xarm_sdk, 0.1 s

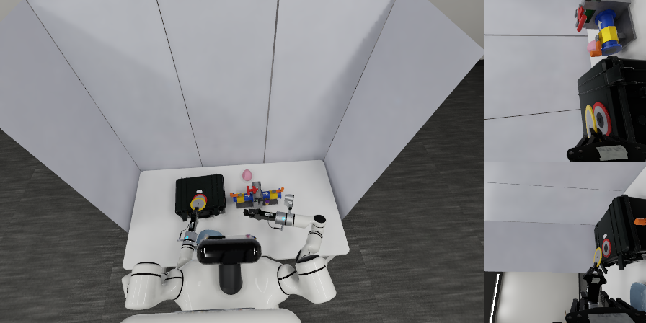R 330 -64 272, 23 97 -7, 4 -8 -100, 28. L 399 189 176, 98 -11 -17, -17 2 -98, 3. Camera -125 -44 1376, 56 -1 -83, -4 -100 -2
right.set_servo_cartesian([330.0, -63.8, 272.2, -94.1, -3.2, -13.4])
right.set_gripper_position(386)
left.set_servo_cartesian([398.9, 189.4, 176.5, -100.0, 0.0, -96.2])
left.set_gripper_position(41)

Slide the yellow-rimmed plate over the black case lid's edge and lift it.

right.set_servo_cartesian([329.1, -63.3, 275.1, -93.2, -2.5, -13.9])
right.set_gripper_position(369)
left.set_gripper_position(0)
